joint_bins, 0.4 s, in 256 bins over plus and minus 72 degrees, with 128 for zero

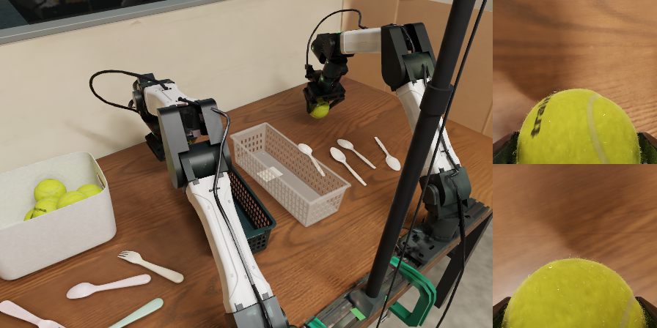R joints -16 134 116 -54 -1 -1, 505 -404 75, 28 -6 -96, -28 -96 -2, 65. L joints -14 146 134 -53 20 -12, 560 68 82, 30 -41 -86, -14 -91 38, 64. Camera -193 437 655, 63 -49 -60, -61 -79 1

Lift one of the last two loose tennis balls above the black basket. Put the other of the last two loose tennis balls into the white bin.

139 88 72 171 108 129 65 138 115 134 120 131 145 65
